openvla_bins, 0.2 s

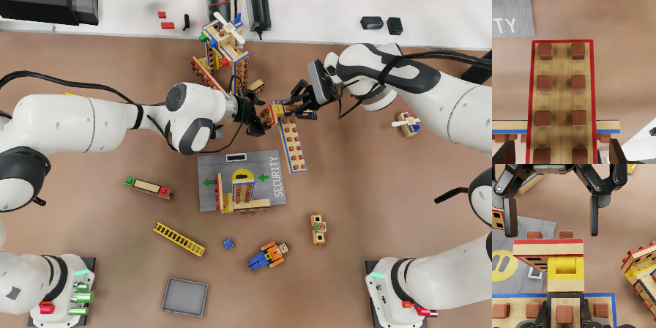R 137 -180 1029, -74 28 61, -20 -96 19, 32. L 63 -155 1002, 65 2 76, -20 -96 19, 83. Camera 1117, 4 -35 -93

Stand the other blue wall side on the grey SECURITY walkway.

128 128 128 128 128 128 1 118 129 100 142 116 144 144
